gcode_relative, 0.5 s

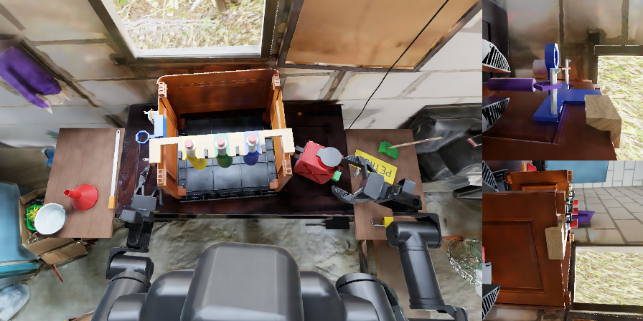R 352 -284 240, 43 90 0, 90 -43 0, 94. L 374 303 160, 99 -14 -1, -14 -99 0, 30. Camera 150 -1 1049, 28 1 -96, 0 -100 -1

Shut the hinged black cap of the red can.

T1 G91 G1 X0.7 Y-1.3 Z0.2 A0.0 B0.0 C0.0 S94.4
T2 G91 G1 X-53.4 Y46.4 Z-21.4 A-0.7 B12.5 C3.6 S35.9
